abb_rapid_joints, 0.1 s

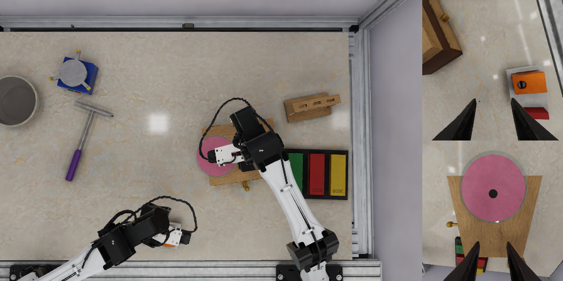R joints 27 125 122 -85 -6 -73, 375 -193 143, -2 11 -99, 99 16 -1, 43. L joints -61 102 76 -40 6 46, 187 27 100, 10 -39 -92, -94 27 -22, 55. Camera 355 -94 1230, 5 -1 -100, 0 -100 1
T_ROB_R: MoveAbsJ [27.0,125.0,122.5,-85.5,-6.1,-72.7], vmax, fine, tool0;
T_ROB_R: g_MoveTo 43.5;
T_ROB_L: MoveAbsJ [-61.0,102.4,75.7,-40.4,5.8,46.2], vmax, fine, tool0;
T_ROB_L: g_MoveTo 54.9;

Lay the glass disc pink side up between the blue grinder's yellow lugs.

T_ROB_L: MoveAbsJ [-56.9,97.6,66.2,-17.9,11.3,56.7], vmax, fine, tool0;
T_ROB_L: g_MoveTo 49.7;
